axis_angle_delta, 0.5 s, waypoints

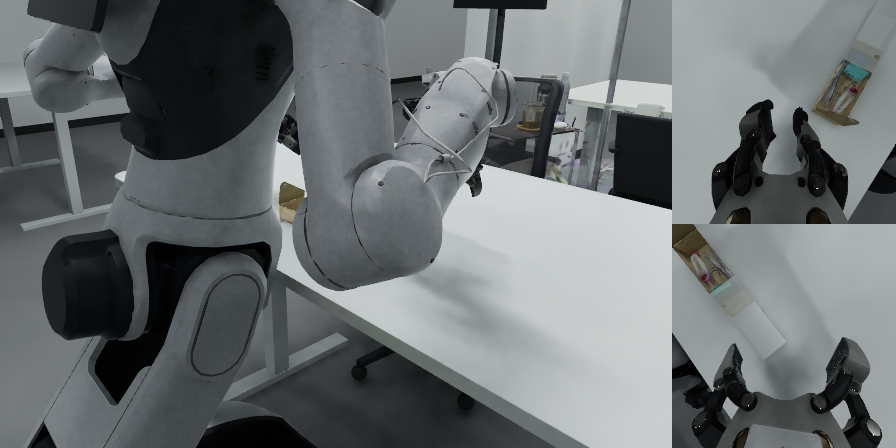R 300 -148 129, 40 56 -72, 84 -53 6, 120. L 305 243 128, 48 -59 -65, -79 -61 -4, 25. Camera -408 -744 431, 59 72 -37, 77 -64 0

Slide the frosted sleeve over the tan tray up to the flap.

right position: -3.0 1.7 -1.9; rotation: -0.19 0.15 0.97 14.4
left position: -5.2 -0.2 -2.8; rotation: 0.10 0.14 -0.98 12.7; gripper: 0.0
